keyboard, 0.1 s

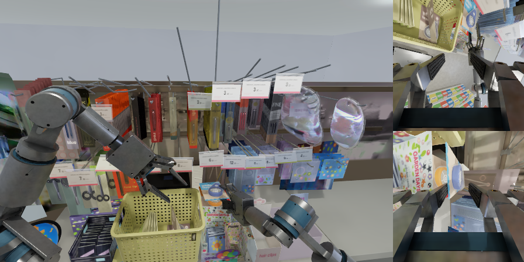R 117 506 639, -22 39 90, -6 -92 38, 46. L -56 353 454, 59 78 22, 69 -63 36, 59. Base. Camera 745, 1 34 94, 100 -2 0

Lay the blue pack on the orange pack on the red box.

R> a1 f2 k4 z11 L> z2
